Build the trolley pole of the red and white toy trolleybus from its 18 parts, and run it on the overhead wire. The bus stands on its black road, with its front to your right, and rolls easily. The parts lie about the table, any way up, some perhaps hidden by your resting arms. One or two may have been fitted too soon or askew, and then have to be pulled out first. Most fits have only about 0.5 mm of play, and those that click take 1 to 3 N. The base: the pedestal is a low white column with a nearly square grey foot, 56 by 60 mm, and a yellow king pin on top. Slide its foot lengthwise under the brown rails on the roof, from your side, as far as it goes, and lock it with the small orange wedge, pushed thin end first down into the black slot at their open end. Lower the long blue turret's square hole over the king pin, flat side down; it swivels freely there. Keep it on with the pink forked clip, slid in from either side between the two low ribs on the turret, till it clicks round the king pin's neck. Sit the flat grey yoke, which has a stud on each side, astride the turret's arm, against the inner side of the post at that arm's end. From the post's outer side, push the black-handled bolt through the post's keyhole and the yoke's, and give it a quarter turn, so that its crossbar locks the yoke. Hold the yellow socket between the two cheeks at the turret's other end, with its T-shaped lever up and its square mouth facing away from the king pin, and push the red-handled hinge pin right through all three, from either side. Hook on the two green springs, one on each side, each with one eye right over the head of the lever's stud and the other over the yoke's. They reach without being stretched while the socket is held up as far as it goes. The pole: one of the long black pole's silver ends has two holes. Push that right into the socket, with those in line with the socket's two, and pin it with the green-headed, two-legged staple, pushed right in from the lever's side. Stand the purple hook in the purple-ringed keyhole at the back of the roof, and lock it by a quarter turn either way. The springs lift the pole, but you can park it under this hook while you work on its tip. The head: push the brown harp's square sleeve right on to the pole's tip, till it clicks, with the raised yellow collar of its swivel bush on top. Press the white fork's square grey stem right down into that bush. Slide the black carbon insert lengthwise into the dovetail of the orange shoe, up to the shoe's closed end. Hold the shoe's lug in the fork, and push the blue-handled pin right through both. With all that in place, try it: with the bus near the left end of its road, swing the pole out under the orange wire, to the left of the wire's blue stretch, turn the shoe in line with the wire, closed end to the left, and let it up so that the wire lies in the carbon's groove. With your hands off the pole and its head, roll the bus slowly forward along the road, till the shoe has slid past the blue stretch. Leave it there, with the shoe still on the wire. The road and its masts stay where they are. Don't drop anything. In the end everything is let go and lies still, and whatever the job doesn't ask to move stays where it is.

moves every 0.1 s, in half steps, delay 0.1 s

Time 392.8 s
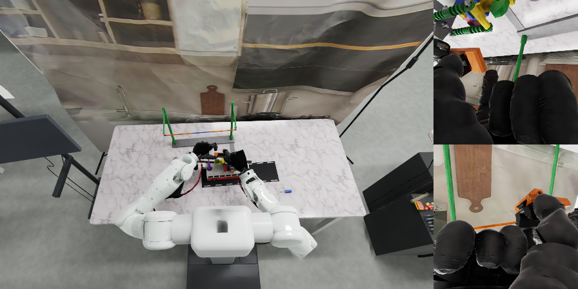C559 R500781406419546536496557418019e584783295 L488781408579562500498502600036e394768315

R503492503479498499490 L494504497528500499500
R504490504479498499490 L496506496528500499500
R504492504479498499490 L497506494528502499500
R504490507479498499490 L496508496527502498500
R504492507479498499490 L494510497527502498500
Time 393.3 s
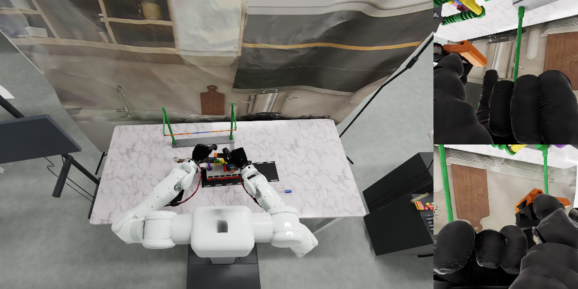C559 R500781406418553522499538408019e585782297 L487780407580558516499475597036e392769307

R506490506490500499490 L494512497516500501500
R506492506 L496512499
R506498503 L496504502
R504498501 L497500503
R504500501 L497500503
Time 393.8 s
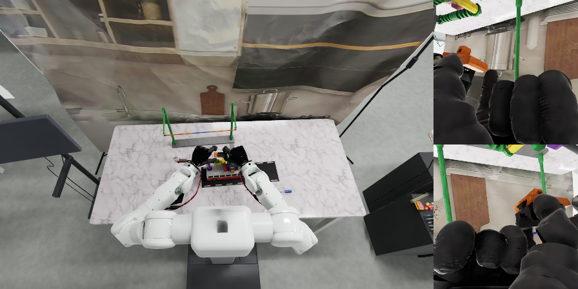C559 R500780407418555518500532405019e585782299 L487781407580556521500466594036e392769305

R504500501 L496502502
R504500501 L497502503
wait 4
L504500501
L511504503
L511504503
